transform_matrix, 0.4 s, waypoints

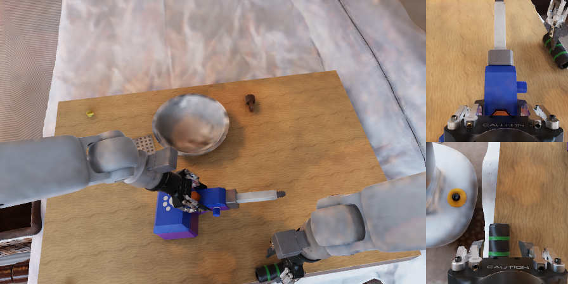R 260 -146 131, -4 26 -97, 98 21 1, 54. L 413 4 169, -1 -63 -78, -100 2 0, 42. Camera 86 -6 977, 53 0 -85, 0 -100 0
right matrix: -0.206 0.978 -0.044 0.260 0.944 0.210 0.255 -0.146 0.259 0.011 -0.966 0.131; gripper: 0.054
left matrix: -0.021 -1.000 -0.012 0.413 -0.779 0.024 -0.627 0.004 0.627 -0.004 -0.779 0.169; gripper: 0.042

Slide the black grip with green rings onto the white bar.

right matrix: -0.213 0.976 -0.051 0.255 0.942 0.219 0.256 -0.137 0.261 0.006 -0.965 0.092; gripper: 0.050
left matrix: -0.021 -1.000 -0.012 0.413 -0.779 0.024 -0.627 0.005 0.627 -0.004 -0.779 0.169; gripper: 0.028
